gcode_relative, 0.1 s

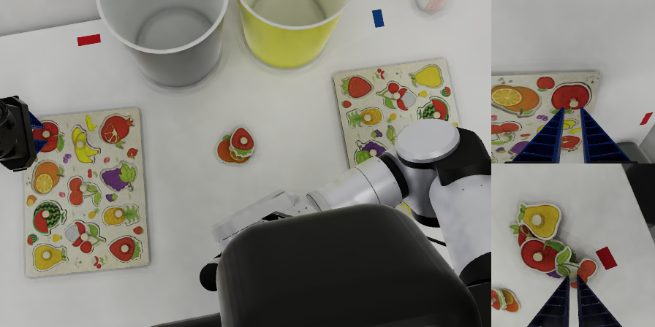R 190 -3 36, 11 -13 -99, -85 50 -16, 12. L 458 340 34, 19 -14 -97, 98 -1 19, 24. Camera 104 31 1112, 21 -4 -98, -20 -98 0

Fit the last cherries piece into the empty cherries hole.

T1 G91 G1 X4.0 Y-10.2 Z7.7 A-0.6 B0.6 C3.6 S0.0
T2 G91 G1 X-6.9 Y-6.3 Z3.7 A0.0 B0.2 C-0.2 S25.1
